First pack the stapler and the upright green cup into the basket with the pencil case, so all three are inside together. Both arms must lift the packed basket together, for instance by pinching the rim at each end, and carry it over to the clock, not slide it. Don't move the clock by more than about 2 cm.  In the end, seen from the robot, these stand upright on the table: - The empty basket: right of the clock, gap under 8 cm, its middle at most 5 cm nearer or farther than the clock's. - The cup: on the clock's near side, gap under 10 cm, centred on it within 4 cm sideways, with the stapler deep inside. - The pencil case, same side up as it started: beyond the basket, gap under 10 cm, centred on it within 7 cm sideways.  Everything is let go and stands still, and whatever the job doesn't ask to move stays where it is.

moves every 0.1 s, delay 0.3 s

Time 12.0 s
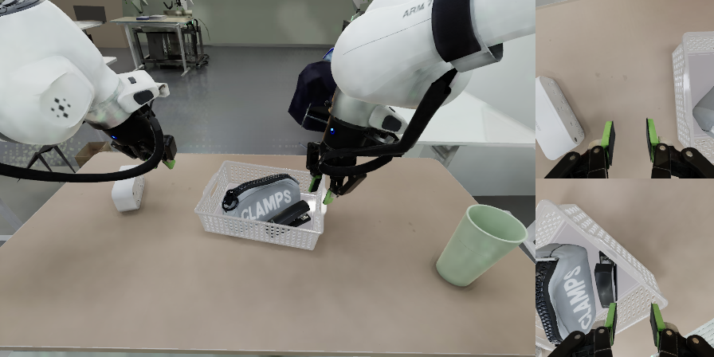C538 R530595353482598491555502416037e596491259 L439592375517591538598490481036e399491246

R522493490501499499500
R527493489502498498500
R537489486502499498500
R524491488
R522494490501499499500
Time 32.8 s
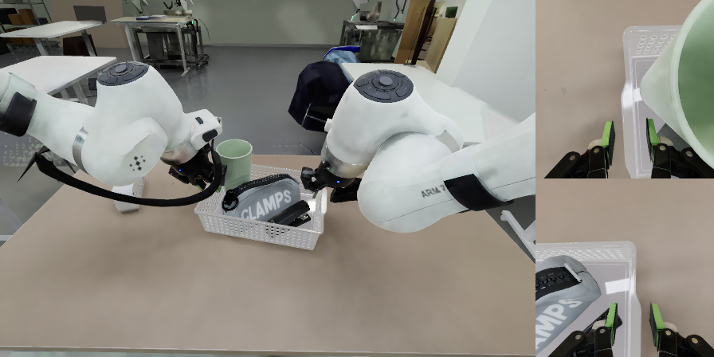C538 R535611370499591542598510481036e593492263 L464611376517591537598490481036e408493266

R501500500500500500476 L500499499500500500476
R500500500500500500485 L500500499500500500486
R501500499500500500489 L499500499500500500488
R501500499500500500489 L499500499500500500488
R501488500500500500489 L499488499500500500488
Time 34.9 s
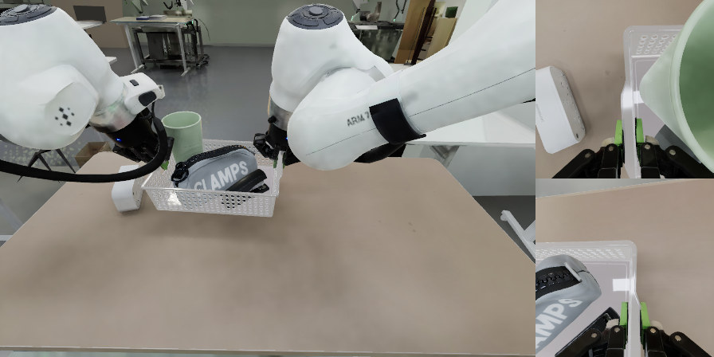C538 R503595382491591540599511496011e587496276 L432595377511591539599490496012e400491248

R496513506 L496513502
R498508504 L497508502
R501508502 L500509501
R501512502500499500490 L500513500501499500490
R500510504 L500511501
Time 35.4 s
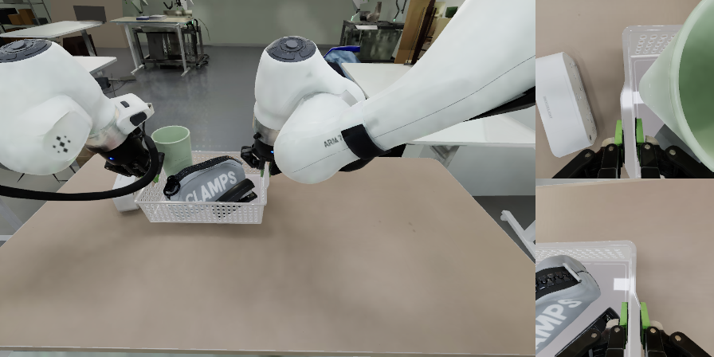C538 R499603385490591540599510500011e584501284 L429603376509591540599490501012e400491252

R500504503 L499504502
R500503502 L499503502
R500504502 L499505502
R500507501 L499508502
R500507502 L499508502
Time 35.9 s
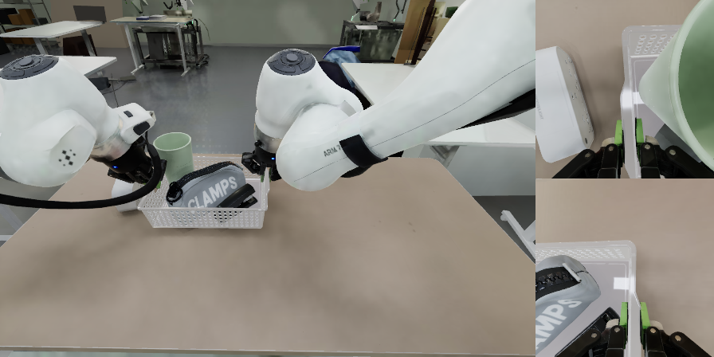C538 R499608385490591540599510501011e583502286 L429608376509591540599490502012e401491254

R500504502 L499504502
R500500502501500500527 L499501502500500500526
R500500501501500500527 L499500502500500500526
R500500501501500500526 L499500502500500500526
R499500500500500500518 L500500502500500500518
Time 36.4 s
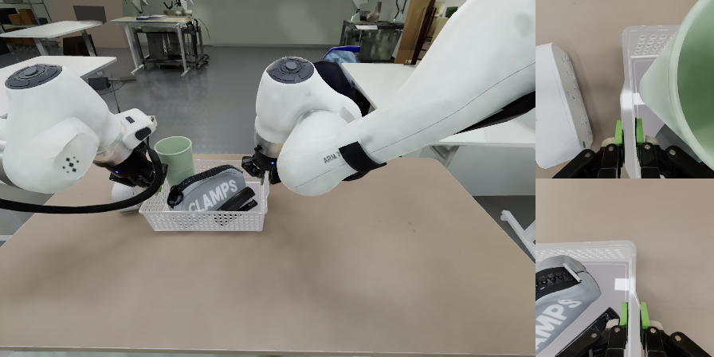C538 R499611385490591540599510501012e583503287 L429610376509591541599489502012e401491256

R499500500500500500509 L501500501500500500508
hold
hold
hold
hold
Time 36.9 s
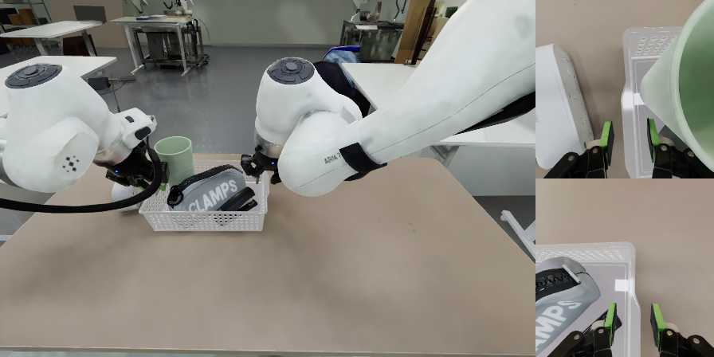C538 R499611386490591540599510501038e583502287 L429610376509591541599490502038e401491256

hold
R500487500 L500488500
R500474500499501500500 L500477500
R501475498496506500510 L499465499496501501500
R501488497494511500510 L499463497493503501500
R499498499494511501508 L500467499492504501500
R497497500494510501500 L501468499493504500500
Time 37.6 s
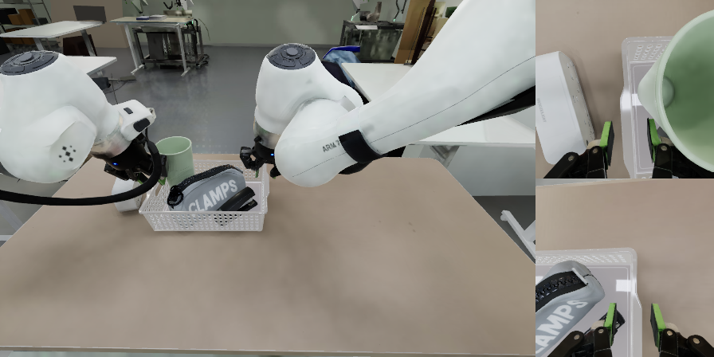C538 R499603385491592539599511497040e583502285 L429603376508592539600490501038e401491253

R497496497493511501500 L501468498492504501500
R496497497494510500500 L500466499492504501500
R494497496494511501500 L502467505490505501500
R493496495493513501500 L504469511488506501500
R494496495494510501500 L505477513490505501500
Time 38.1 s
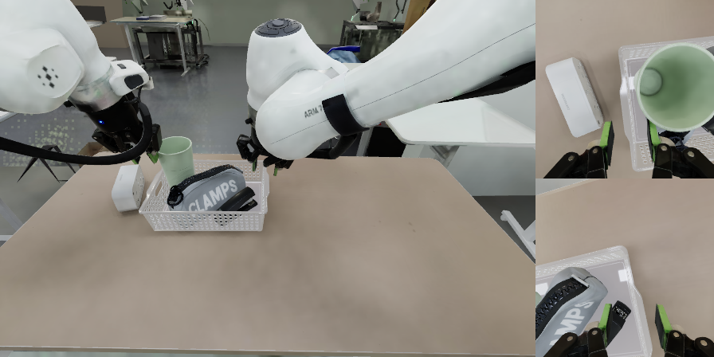C538 R498601384497595529597511476048e582503286 L429585376508596525600492496038e399491250

R491496494494510500500 L507488521490505501500
R490496492493513501500 L508498526489506501500
R490496493494510500500 L507500525490505500500
R488495492494510501500 L507501521494503500500
R487495490493513501500 L505501512496503500500
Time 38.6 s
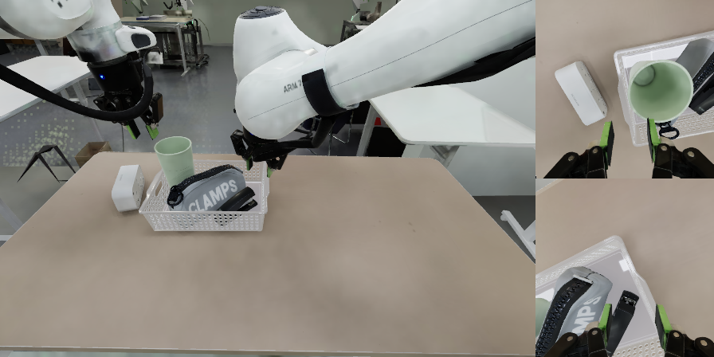C538 R494600381500598518588509454048e579505289 L431576384507600506599493488038e402492261

R488495492494509501500 L504502509497502500500
R490496494496507500500 L502502507
R493498494496507500500
R491497493496506500500 L500497498
R492496495497505501500 L501499498
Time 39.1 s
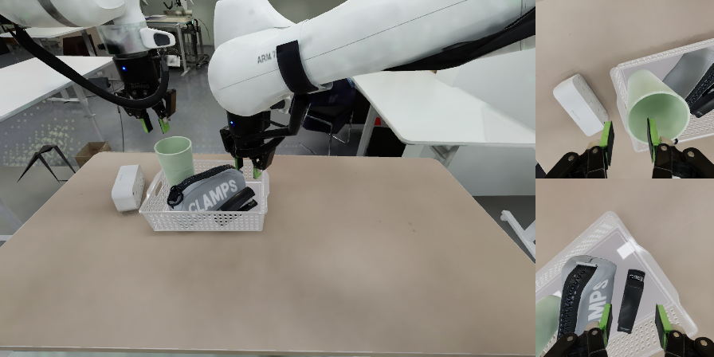C538 R488598376500600509579505439048e575508291 L433578392506600498599493484038e405496276

R495498497498505500500 L501500498
R496499497498504500500
R494498496497505500500
R495498497496506501500
R497498498497505500500
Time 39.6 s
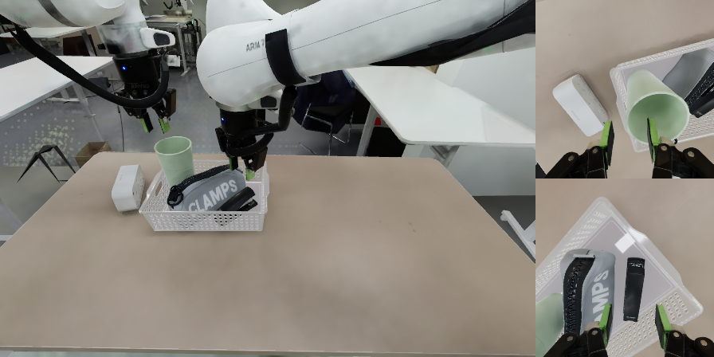C538 R484596373501600503573502432048e573510293 L433577391507600498599493484038e405496276

R498499499
hold
hold
R502500501
hold
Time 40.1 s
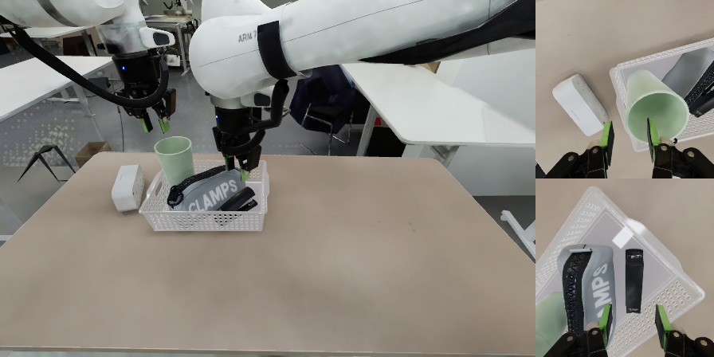C538 R482596372500600499569500427048e572512294 L433577391507600498598493484038e405496276

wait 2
R501511500
R500522499
R499534499 L499508496
R499537500 L498516491
R500527500 L498517491
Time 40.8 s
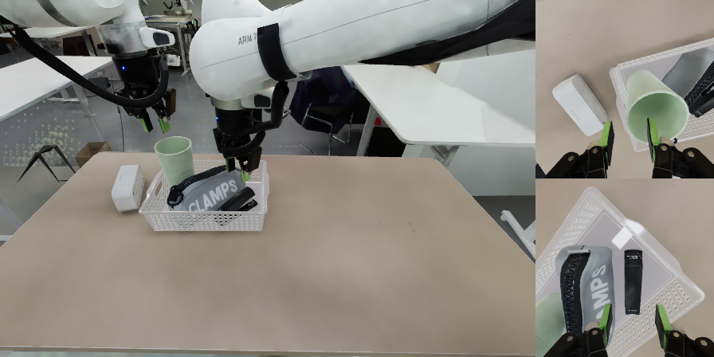C538 R483600372501600499569499427048e571512294 L433577391507600498598493484038e405495275

R500522500 L499518496
R500519500 L500522500
R500520500 L500524501
R499518501 L501520502
R499508501501500500460 L501507501500500500462
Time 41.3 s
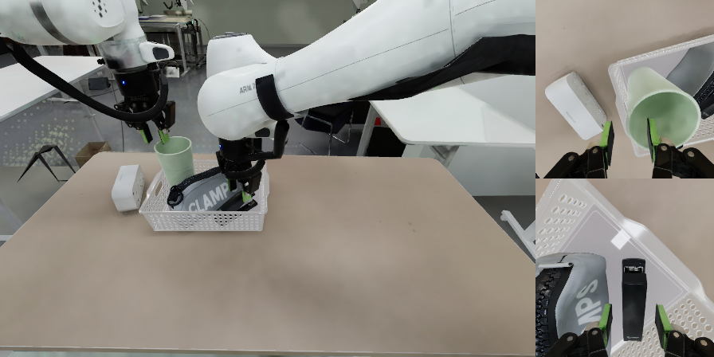C538 R483614371501600499569499427048e570515296 L432586388507600498598493484038e404495274

R499502500501500500460 L500502500500500500462
R500500500500500500460 L500500501500500500464
R501500500500500500464 L500500501500500500474
R501500500500500500473 L500500501500500500484
R500500499500500501473 L500500501500500500494
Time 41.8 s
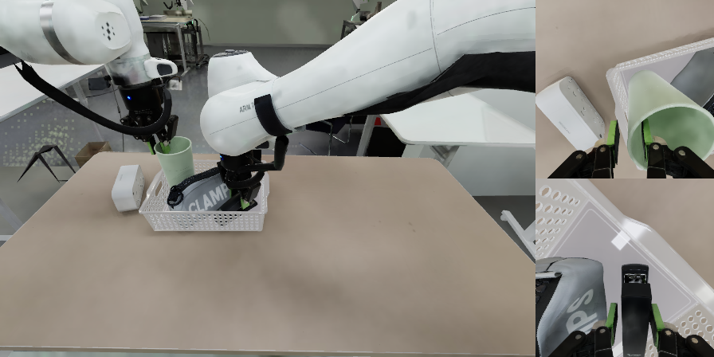C538 R483618372501600500569499427027e570516297 L432591388507600498598493484016e405496275

R500500499500500501473 L500500500500500500495
L500500500500500500495
L500500500500500500495
hold
hold
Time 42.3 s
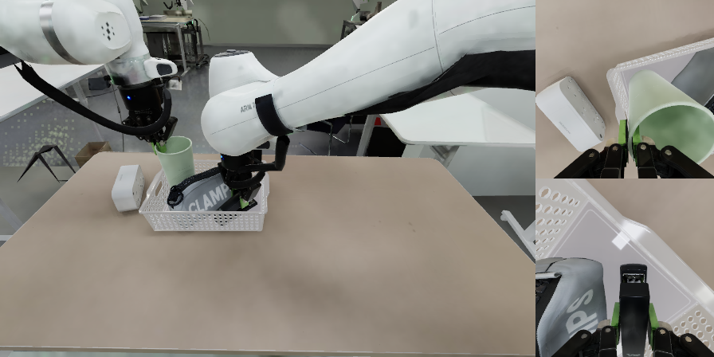C538 R483618372500600500569500427027e570515297 L432591388507600498598493484005e405495275

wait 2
R500487500 L500486500
R500473500 L500472500
R501453500 L500453499
R500445500 L499446498
R500455500 L499457499
R500469500 L499470499
R500488501 L499489499
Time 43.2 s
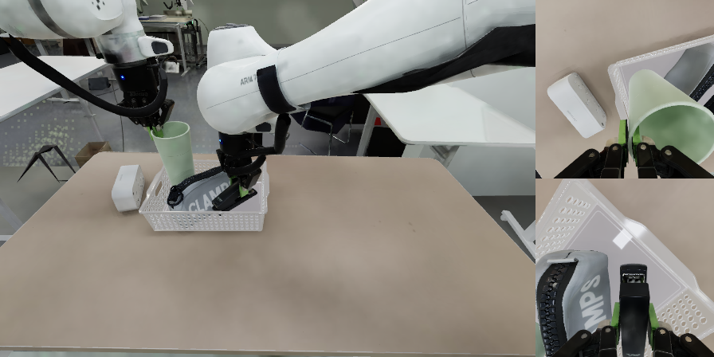C538 R483602371499600500568500427027e571512294 L432575389508600499598492484005e404495273

R500496501 L499496500
hold
hold
hold
hold
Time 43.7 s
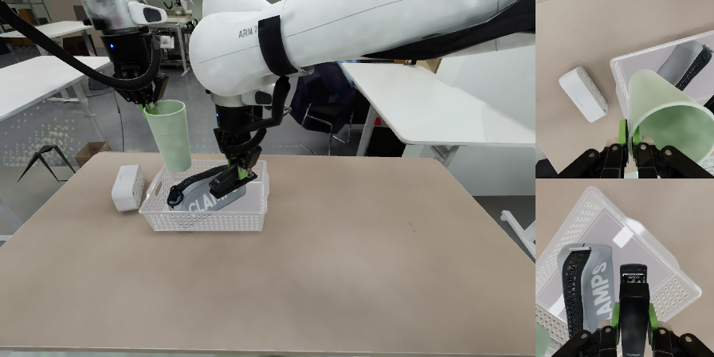C538 R483595371500600499569500427027e572511293 L432567388508600498598492484005e404494272

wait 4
R496497499497500503490 L497487496500505500495
R493493498495500506490 L494475493500509500495
R492490497492500508490 L485476482500510500495
R493491496492501508490 L478489475500509500495
R491491495492501509490 L475500471500509500495
R494495497495500506490 L485500482501506500495
R495494497495500506490 L486503483501505500495
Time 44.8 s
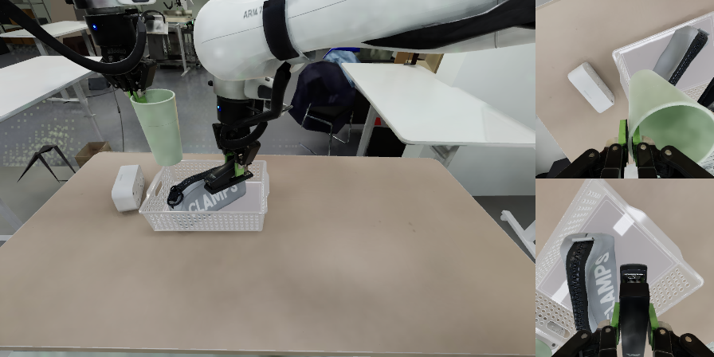C538 R480591370490599490568500427027e573511294 L427559382507600497596493471005e402493267

R492493496494500507490 L483509479500505500495
R491490496492500509490 L476511472500505499495
R495493498494500506490 L483504480501504499495
R494494497494500506490 L486507482501504500495
R492493495494501507490 L483512480500505500495
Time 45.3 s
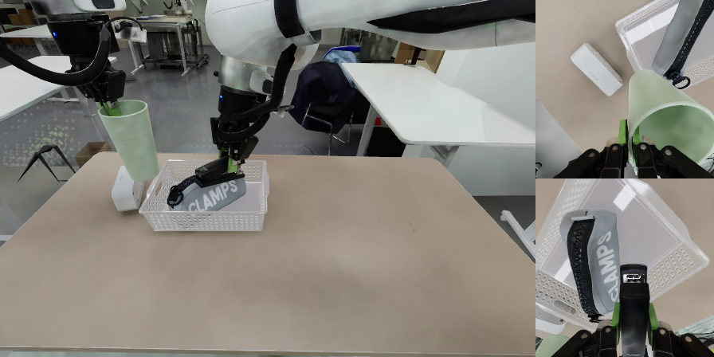C538 R476588369478595480568500426027e575512297 L417562371507600496592492462005e399491256

R492490496492501509490 L477514474501505500495
R496493498495500506490 L483507481502503499495
R494493497495500506490 L487510483501504500495
R491492495494500507490 L485517481500507500495
R491489496492500509490 L479521476500508500495
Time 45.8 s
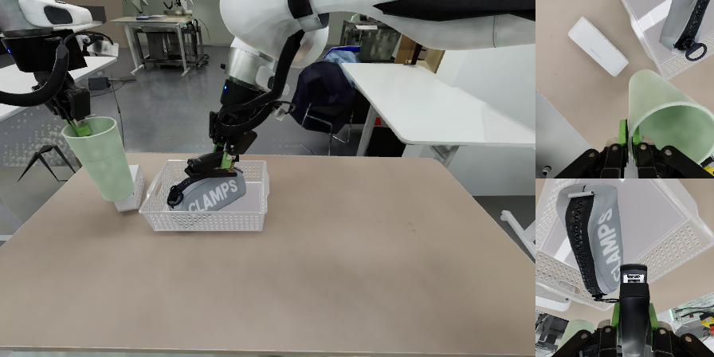C538 R474584368467590470567500426027e577514299 L407565360507600497589493455005e396491244

R496494499494500506490 L485513482501505499495
R494493498494501506490 L493519491501506500495
R491491495493501507490 L497528497501508500495
R492490496493501508490 L496533495500508500495
R496494499495500506490 L496522496501506500495
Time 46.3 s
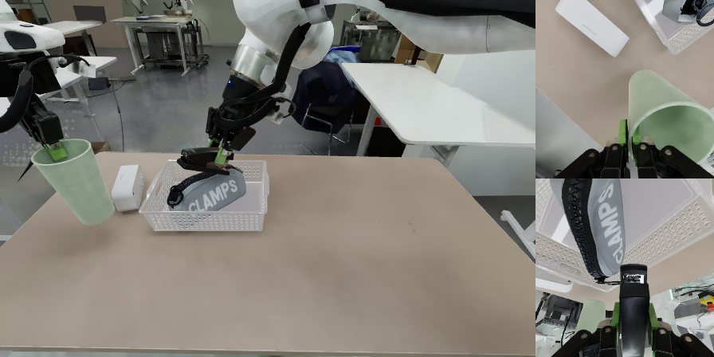C538 R470581366457582462567500425027e578516302 L400573352506600495583492445005e394492236

R494493497495500507490 L498515499501503500495
R493491496494500507490 L501515500501502500495
R495492498494501507490 L501516500
R496493498495500505490 L501512501
R496495498497500504490 L500507501500501499495
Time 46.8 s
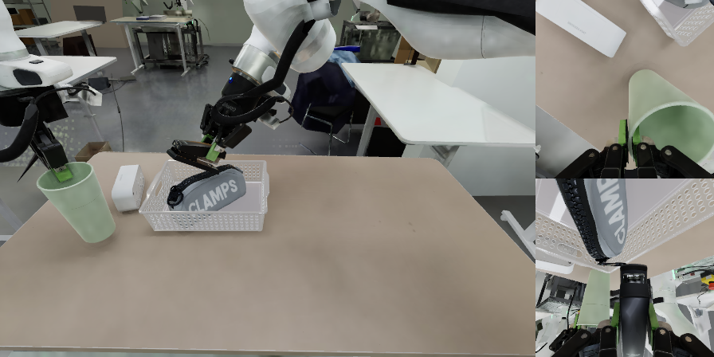C538 R466577364447571454566500425027e579518305 L399585350505600495578493438005e394492237

R496496498497500503490 L500507500
R497496499497501503490 L500508500
R497496499497501503490 L502509501
R498495499497500503490 L502508501
R498496499498500503490 L501506501
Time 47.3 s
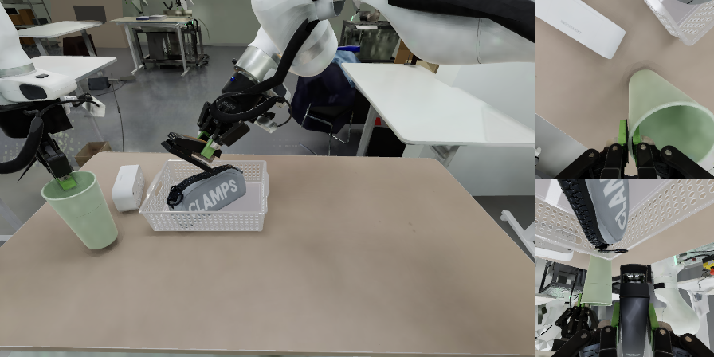C538 R464575364443565450566500425027e580519306 L399589350506600495578492438005e393491238

R499498499 L501503500500500500525
L501501500500500500525
L501500500500500500524
L501501500500500500515
L501501500500500500505
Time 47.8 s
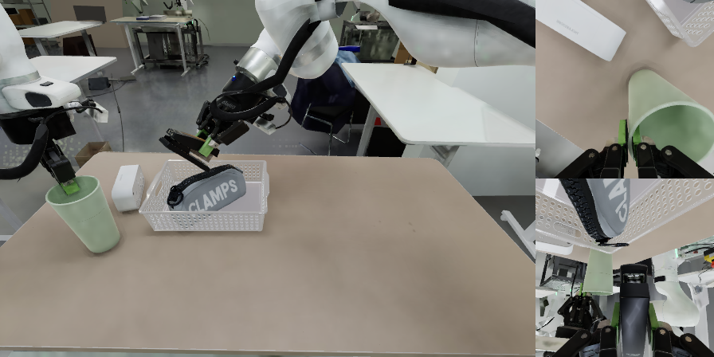C538 R464574363441562448566500425027e580520307 L399591350505600495578492438015e394491239

hold
hold
hold
hold
L500487500
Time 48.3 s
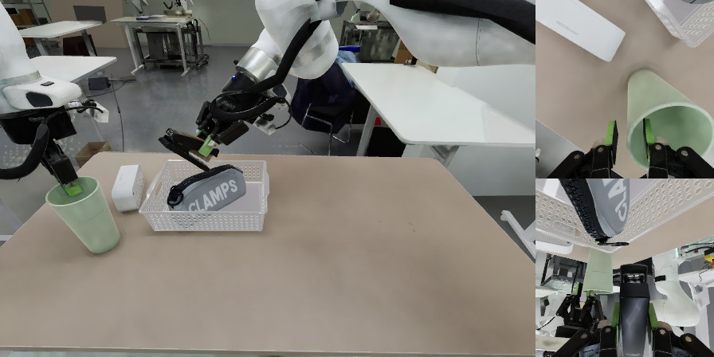C538 R464574363440561448566500425027e581520307 L399591350505600495578492438029e393491238

L500474500
L503469499506502495526
L507475499511503491526
L519483497514503488524
L529483497514503488515
L536482499512503490506
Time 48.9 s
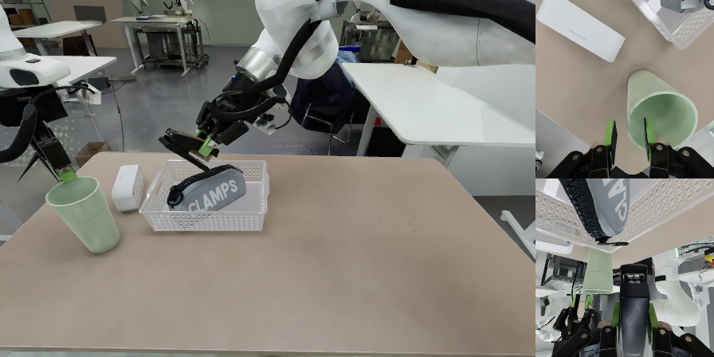C538 R464574363440561448566500425027e581520307 L401581351512599503576493435041e392493232

L532484499509502493500
L531484500507502494500
L533484500507502494500
L533484498508502493500
L530486498508501494500
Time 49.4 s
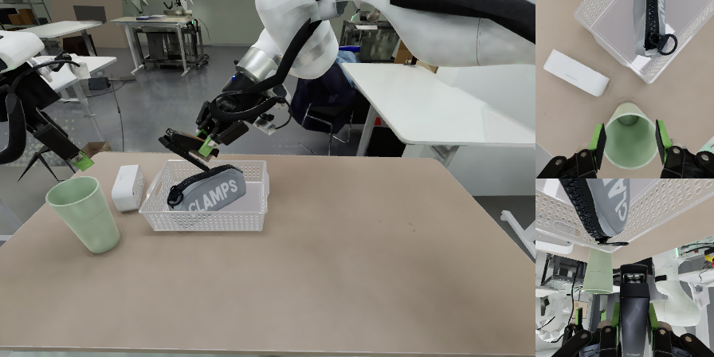C538 R464574363440561448566500425027e581520307 L417572351527594521572494431056e387497219

L531485498509501493500
L532485499510502492500
L529487499509502492500
L524489498508502493500
L521490500507502494500
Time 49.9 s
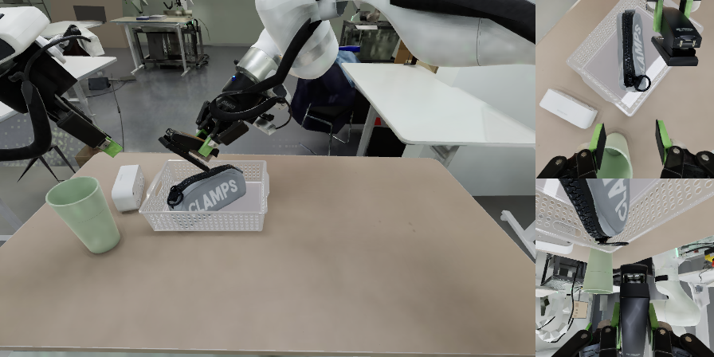C538 R464574363440561448566500425027e581520307 L433563351540585534569497428056e383500213

L519491499506502495500
L515493499505501496500
L512493499504501497500
L507496498503501498500
L505498499502500498500
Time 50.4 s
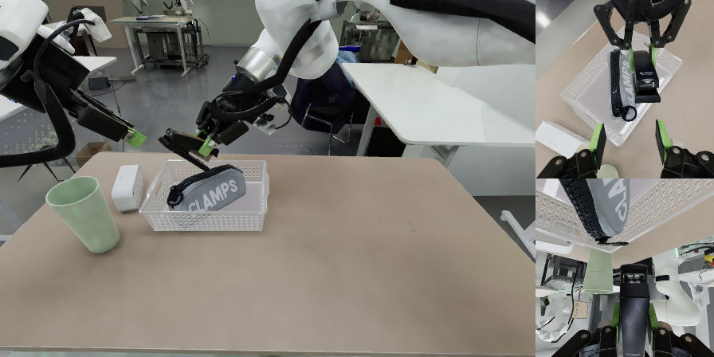C538 R464574363440561448566500425027e581520307 L444559351548577542567498426056e378503211

L505497500502500498500
L508496499503501498500
L507496499503501498500
L506497499502501498500
L506497498502501498500
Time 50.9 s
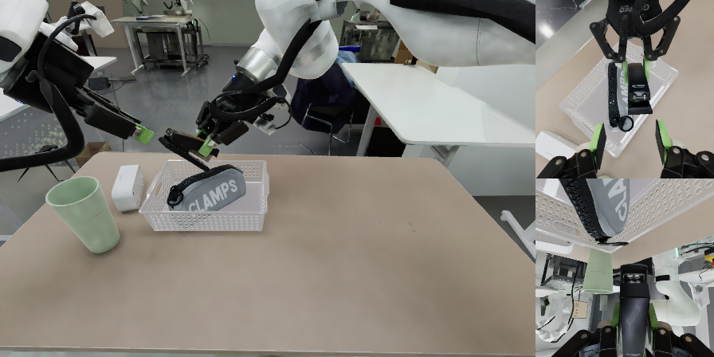C538 R464574363440561448566500425027e581520307 L448557351551573545566499425056e376503211

L504497499
L501499499
hold
hold
hold
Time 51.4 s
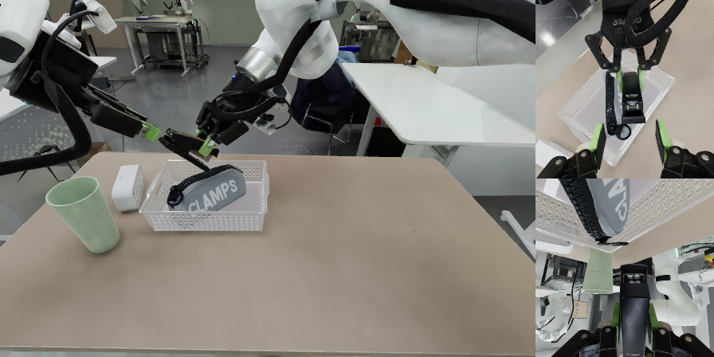C538 R464574363440561448566500425027e581520307 L450556351553571546566500424056e375504211

hold
L505506502
L510511504
L510510504
L508507506
